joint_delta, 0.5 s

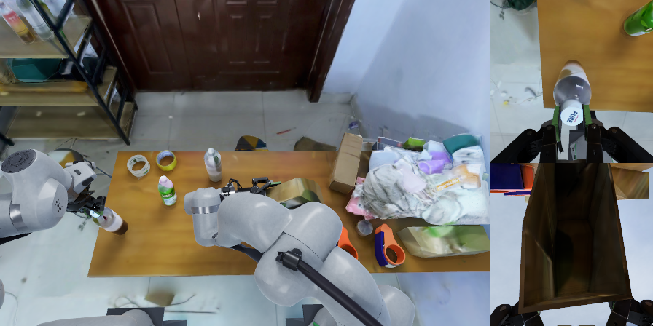R joints 50 39 0 -103 -52 66 -28, 430 -180 196, 10 -99 -3, 99 10 0, 78. L joints 3 -31 12 -153 7 122 6, 354 449 252, 0 0 -100, 8 -100 0, 30. Camera 64 -24 1108, 48 -2 -88, -2 -100 2

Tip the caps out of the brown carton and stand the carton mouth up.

R468364513428527574463482 L500500500500500500500489
